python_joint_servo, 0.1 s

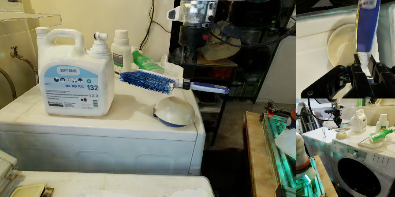R joints 18 -12 10 -130 2 119 16, 421 231 137, -2 0 -100, -18 98 0, 18. Camera 336 723 339, 34 -81 -47, -91 -41 5
arm.servo_j([0.311, -0.218, 0.179, -2.277, 0.034, 2.077, 0.283])
arm.gripper.move(0.018)

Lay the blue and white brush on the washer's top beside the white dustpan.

arm.servo_j([0.284, -0.268, 0.130, -2.337, 0.031, 2.104, 0.181])
arm.gripper.move(0.000)
